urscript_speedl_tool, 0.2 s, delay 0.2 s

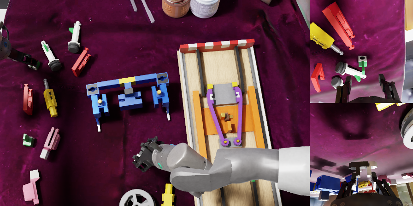R -36 1029 209, -42 87 27, -53 0 -85, 30. L -362 1025 467, 8 97 24, -95 0 30, 57. Camera 1113, 0 95 32, 100 0 0

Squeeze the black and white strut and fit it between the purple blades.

speedl(in_tool([0.023, -0.137, -0.029, 0.22, 0.00, 0.38]), a=5) # right
rq_move(255) # right
speedl(in_tool([0.000, -0.001, 0.000, 0.00, 0.00, 0.00]), a=5) # left
rq_move(52) # left
